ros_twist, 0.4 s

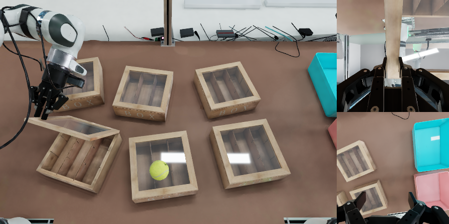R 555 -541 472, -4 1 -100, -19 -98 0, 88. L 368 431 236, -87 29 -40, -31 -95 -2, 24. Camera -4 1 881, 51 0 -86, 0 -100 0

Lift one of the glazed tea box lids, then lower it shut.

right_twist: {linear: {x: 0.000, y: 0.000, z: 0.000}, angular: {x: 0.00, y: 0.00, z: 0.00}}
right_gripper: {position: 0.088}
left_twist: {linear: {x: -0.016, y: 0.006, z: 0.021}, angular: {x: 0.00, y: -0.01, z: 0.00}}
left_gripper: {position: 0.000}
